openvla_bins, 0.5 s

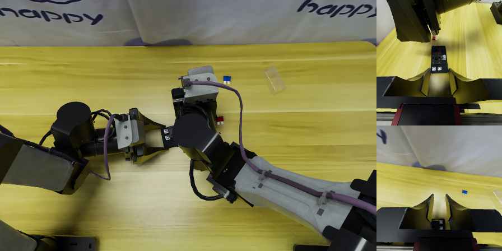R 4 -80 591, -17 -86 49, 98 -17 4, 33. L -61 28 623, 96 -11 26, 18 96 -23, 50. Camera 629, -1 -23 -97

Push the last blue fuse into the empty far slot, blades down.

161 94 145 69 139 141 98 128 128 128 128 128 128 102
